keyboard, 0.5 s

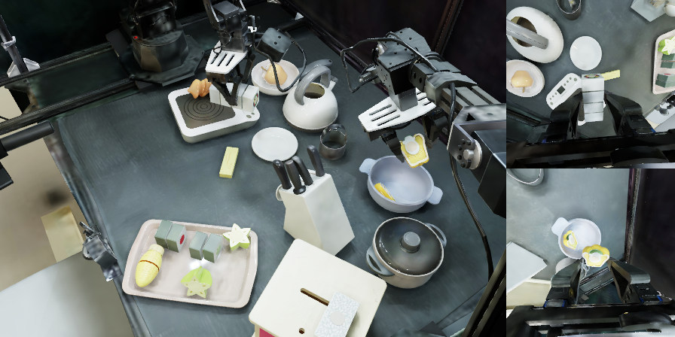R 285 587 531, 35 93 -4, 91 -34 24, 45. L -31 592 687, 14 99 -9, -35 -3 -94, 37. Camera 723, 0 77 64, 100 0 0

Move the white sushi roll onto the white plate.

R> a26 r32 s2 i14 q5 j5 x25 L> d56 f19 s16 i1 e15 l1 x19
